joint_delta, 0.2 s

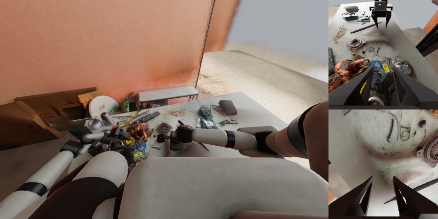R joints -28 31 -77 -119 -22 76 -48, 327 -4 92, 0 9 -100, 100 0 0, 49. L joints 44 69 32 -113 29 -20 -83, 318 271 144, 0 -84 -54, -100 0 0, 46. Torso joints 689. Base. Camera 63 60 691, 70 0 -72, 0 -100 1

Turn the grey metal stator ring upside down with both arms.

R500500500500500500500501 L500500500500500500500501 B509503497
